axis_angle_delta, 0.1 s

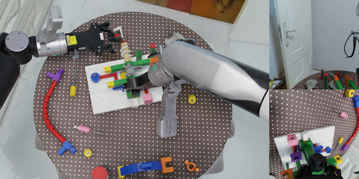R 448 13 127, 5 41 -91, -25 89 39, 24. L 578 71 164, 26 -96 -14, -96 -26 0, 7. Camera 123 -6 1075, 32 2 -95, 6 -100 0

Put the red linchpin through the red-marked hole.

right gripper: 0.0
left position: 0.1 -0.2 -0.2; rotation: 0.89 0.46 0.06 1.0; gripper: 0.0
